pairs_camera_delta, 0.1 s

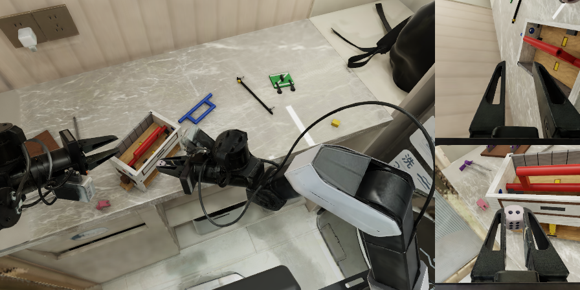R -117 44 626, -95 -7 30, 27 -66 70, 17. L -216 1 579, 76 -35 54, -5 80 59, 28. Camera 675, 0 -52 -85

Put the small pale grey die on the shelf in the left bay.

R: position x=+14 y=+19 z=+12 rotation rx=+2.8 ry=+3.2 rz=+2.1 grip=-17 | L: position x=-8 y=+3 z=-3 rotation rx=-2.2 ry=+0.1 rz=-5.2
